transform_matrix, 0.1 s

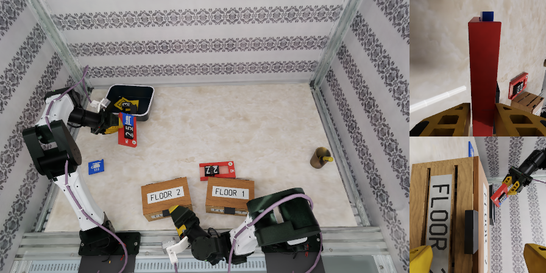R 66 77 92, 67 72 -18, 19 7 98, 71. L 399 310 133, 16 -71 -69, 4 -69 72, 16. Camera -167 -41 893, 56 2 -83, -1 -100 -3
right matrix: -0.718 0.195 0.669 0.066 0.690 0.066 0.721 0.077 0.096 0.979 -0.182 0.092; gripper: 0.071
left matrix: 0.986 0.038 0.161 0.399 0.142 -0.689 -0.710 0.310 0.084 0.723 -0.685 0.133; gripper: 0.016

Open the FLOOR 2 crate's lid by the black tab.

right matrix: -0.723 0.193 0.664 0.070 0.682 0.047 0.730 0.086 0.110 0.980 -0.166 0.095; gripper: 0.070
left gripper: 0.000
